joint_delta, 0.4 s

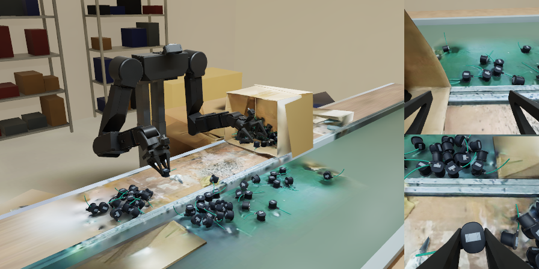R joints 0 19 -1 -116 -17 -7 73, 397 -283 98, 67 -1 -74, 1 -100 1, 29. L joints -2 -6 1 112 4 0 -42, 445 231 122, 93 1 -36, 0 -100 -2, 99. Camera 1408 -997 700, -70 63 -34, 67 74 0

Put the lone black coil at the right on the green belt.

R436461565552537487503471
